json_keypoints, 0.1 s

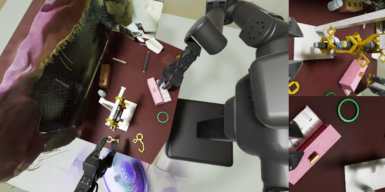R 299 -148 110, 30 31 -90, 93 -31 20, 24. L 497 177 142, -13 -78 -61, -99 17 -1, 43. Camera 348 126 859, 4 -25 -97, -99 -17 0
{"right": {"points": [262.8, -185.0, 218.6, 278.4, -141.3, 105.8, 319.1, -154.8, 114.7]}, "left": {"points": [512.6, 271.5, 214.5, 466.0, 182.7, 141.4, 528.3, 172.1, 141.9]}}

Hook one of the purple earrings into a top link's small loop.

{"right": {"points": [266.1, -184.3, 222.8, 282.0, -144.8, 108.4, 322.2, -162.6, 116.6]}, "left": {"points": [512.8, 271.5, 214.2, 465.8, 182.7, 141.2, 529.1, 171.9, 141.8]}}
